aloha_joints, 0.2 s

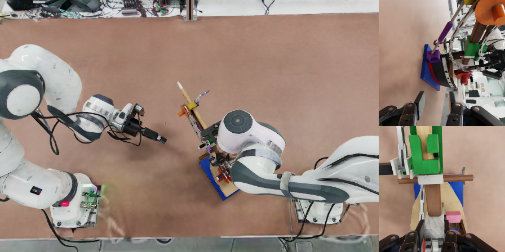R joints 20 -18 56 -147 24 131 29, 88 -116 173, -8 -4 -100, 50 -87 -1, 29. L joints -23 21 -7 -152 -95 106 90, 189 134 110, -37 -90 -22, -19 -15 97, 36. Camera -85 18 1042, 34 0 -94, -1 -100 -1
[-0.400, 0.361, -0.117, -2.646, -1.656, 1.846, 1.577, 0.43, 0.353, -0.320, 0.976, -2.561, 0.418, 2.291, 0.500, 0.34]

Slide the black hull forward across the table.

[-0.438, 0.437, -0.176, -2.605, -1.751, 1.828, 1.579, 0.42, 0.353, -0.320, 0.976, -2.561, 0.418, 2.291, 0.500, 0.00]
